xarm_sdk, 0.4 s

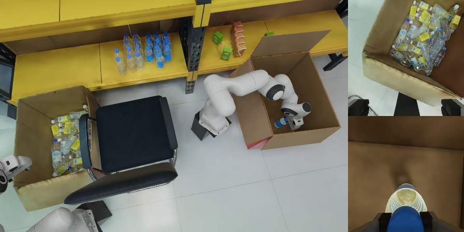R -394 -1082 175, 0 -3 -100, -90 43 -2, 30. L 325 534 689, -2 1 -100, -1 -100 -1, 78. Camera -223 -28 1734, 26 -22 -94, -63 -77 0
right.set_servo_cartesian([-393.6, -1082.1, 174.9, -179.0, -1.7, -115.6])
right.set_gripper_position(332)
left.set_servo_cartesian([324.8, 533.6, 688.7, -179.3, 0.9, -0.8])
left.set_gripper_position(850)

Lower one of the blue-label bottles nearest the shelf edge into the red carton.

right.set_servo_cartesian([-392.1, -1084.7, 158.0, -179.8, -1.8, -115.7])
right.set_gripper_position(0)
